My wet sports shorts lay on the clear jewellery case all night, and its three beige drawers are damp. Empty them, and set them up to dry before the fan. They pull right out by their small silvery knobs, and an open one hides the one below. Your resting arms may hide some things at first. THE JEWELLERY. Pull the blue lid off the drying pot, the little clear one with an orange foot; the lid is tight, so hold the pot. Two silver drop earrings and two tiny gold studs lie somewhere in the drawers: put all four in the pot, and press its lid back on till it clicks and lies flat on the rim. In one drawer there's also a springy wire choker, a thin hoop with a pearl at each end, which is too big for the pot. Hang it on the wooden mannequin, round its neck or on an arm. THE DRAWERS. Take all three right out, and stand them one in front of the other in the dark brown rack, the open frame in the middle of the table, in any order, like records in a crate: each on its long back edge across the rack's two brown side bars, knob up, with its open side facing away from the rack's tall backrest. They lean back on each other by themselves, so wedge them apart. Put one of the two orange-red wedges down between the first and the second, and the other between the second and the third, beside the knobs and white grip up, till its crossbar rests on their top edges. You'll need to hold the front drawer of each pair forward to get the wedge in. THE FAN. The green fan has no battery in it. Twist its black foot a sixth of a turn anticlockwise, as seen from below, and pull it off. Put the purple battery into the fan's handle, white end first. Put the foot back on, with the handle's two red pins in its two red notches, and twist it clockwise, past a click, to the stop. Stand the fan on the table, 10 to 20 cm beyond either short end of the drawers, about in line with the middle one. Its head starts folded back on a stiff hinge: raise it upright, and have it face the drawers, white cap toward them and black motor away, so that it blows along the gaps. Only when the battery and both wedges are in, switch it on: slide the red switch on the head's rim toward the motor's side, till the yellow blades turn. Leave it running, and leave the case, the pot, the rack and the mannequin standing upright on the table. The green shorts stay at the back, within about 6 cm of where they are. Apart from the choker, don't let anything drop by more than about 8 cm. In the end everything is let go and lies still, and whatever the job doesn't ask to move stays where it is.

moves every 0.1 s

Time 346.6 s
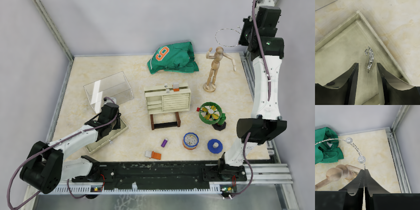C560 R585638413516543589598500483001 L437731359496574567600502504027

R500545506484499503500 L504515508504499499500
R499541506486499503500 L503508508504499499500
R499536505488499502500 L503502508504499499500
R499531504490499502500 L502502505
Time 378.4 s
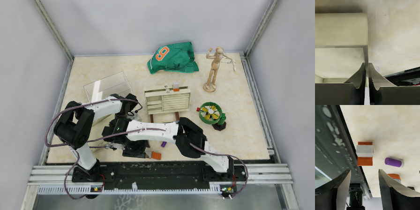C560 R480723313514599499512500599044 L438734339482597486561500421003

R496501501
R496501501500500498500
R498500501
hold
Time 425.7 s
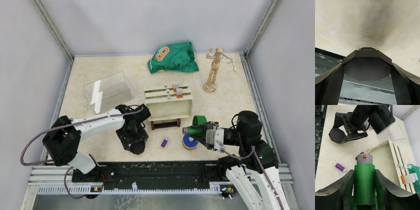C560 R525669317404519519507447585032 L468727323498600497587503549070

hold
L501504501
L501509500
L502512501
L503515502
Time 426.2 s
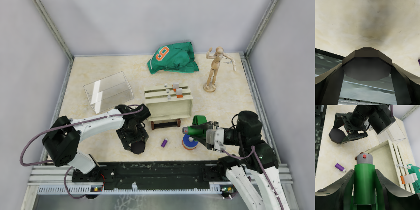C560 R525669317404519520507447584032 L469727324500600497587502549070

L502517501501501499490
L499520499500501501490
L497521497
L497521497498500502490
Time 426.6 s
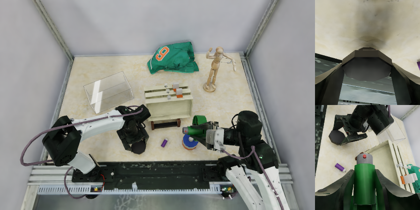C560 R525669317404519520507447584032 L469729324501600498587500549070

L497519497
L497516497
L497513498
L498512498
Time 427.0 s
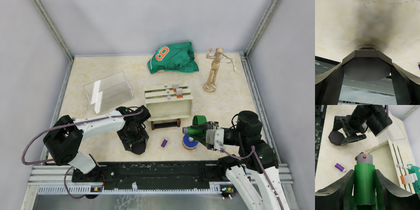C560 R525669317404519520507447584032 L469730324501600498587500549070

L497512498
L497512497499501502515
L497511497499501502515
L498506498499501501515
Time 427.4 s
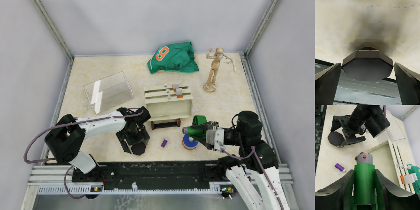C560 R525669317404519520507447584032 L469732323500600497587502549083

L500503500
hold
hold
hold
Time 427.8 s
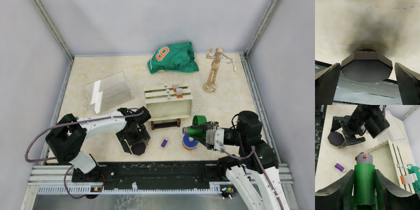C560 R525669317404519519507447584032 L469733324500600497587502549084

hold
hold
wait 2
L499490499
L499479499
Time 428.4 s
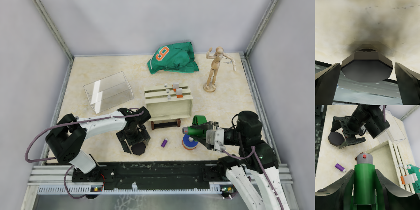C560 R525669317404519519506447584032 L468733323499600496587502548084

L499468499
L501458501501500500500
L503457507512506502491
L501461510521511505491
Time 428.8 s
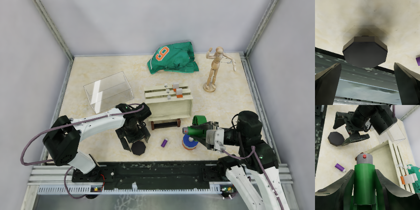C560 R525669317404519519506447584032 L470724324499600500589501546079

L516464505527517499484
L531464503530520491490
L552463505526510480474
L569463509522499470480
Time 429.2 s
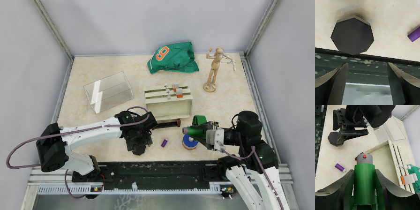C560 R525669317404519519506447584032 L477717320507598520596488527054

L570473522528495475479
L566480532538496481492
L554487529542510492495
L543493525542522501500
